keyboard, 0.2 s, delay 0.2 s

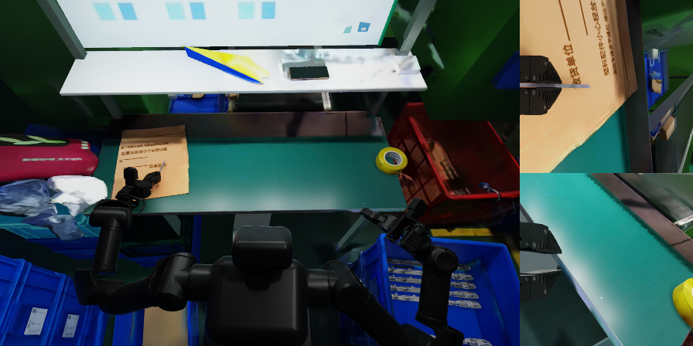R 429 1049 431, -28 72 63, 73 59 -35, 23. L -481 1144 664, 17 57 80, 98 0 -21, 5. Camera 1182, 0 86 51, 100 0 0

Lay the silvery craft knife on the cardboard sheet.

R> d16 f7 s10 k2 e3 l2 L> f2 z15
